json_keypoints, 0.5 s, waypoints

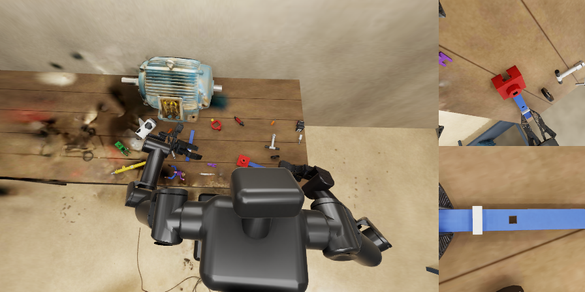R 241 -276 25, 7 22 -97, 96 -27 1, 24. L 313 213 104, -11 -86 -49, -62 -33 71, 103. Camera 50 92 1179, 29 2 -96, 8 -100 0
{"right": {"points": [232.2, -303.0, 141.8, 219.5, -270.0, 25.0, 262.1, -282.1, 25.3]}, "left": {"points": [326.5, 316.1, 162.9, 275.1, 192.5, 147.5, 351.9, 232.5, 60.2]}}

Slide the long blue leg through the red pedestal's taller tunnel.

{"right": {"points": [264.4, -183.8, 140.7, 253.1, -150.8, 24.0, 293.0, -162.2, 24.3]}, "left": {"points": [326.6, 316.1, 162.8, 275.1, 192.4, 147.5, 352.0, 232.4, 60.2]}}
